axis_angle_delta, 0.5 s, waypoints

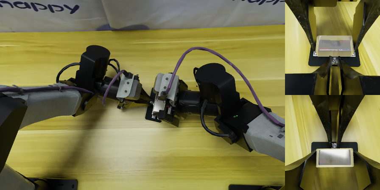R 252 -14 38, 17 84 -51, 98 -20 0, 66. L 258 11 23, -19 -95 -23, -98 20 1, 10. Camera 138 16 605, 23 3 -97, 3 -100 -2

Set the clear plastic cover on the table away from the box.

right position: -0.1 0.0 3.8; gripper: 2.5
left position: 0.0 0.4 -1.2; rotation: 0.70 0.44 0.57 3.5; gripper: 0.0
